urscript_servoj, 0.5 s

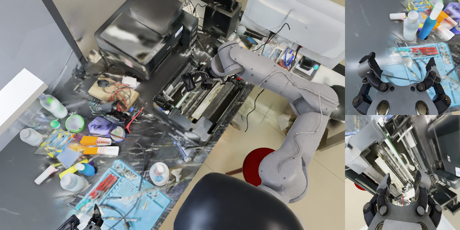R joints -33 -4 48 -99 -16 -46 64, 435 -439 216, 39 20 -90, 82 -52 23, 64. L joints 89 -83 -94 -126 78 -6 -63, 460 258 144, 81 -9 -58, -12 -99 -1, 121. Camera 200 32 1194, 22 -28 -94, -79 -61 0
servoj([-0.5795, -0.0624, 0.8427, -1.7228, -0.2723, -0.7944, 1.1101]) # right
rq_move(120) # right
servoj([1.5494, -1.4569, -1.6443, -2.1972, 1.3608, -0.1019, -1.1066]) # left
rq_move(0) # left

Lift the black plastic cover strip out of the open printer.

servoj([-0.8741, 0.2035, 0.9178, -1.9626, -0.6115, -1.0023, 0.7275]) # right
rq_move(121) # right
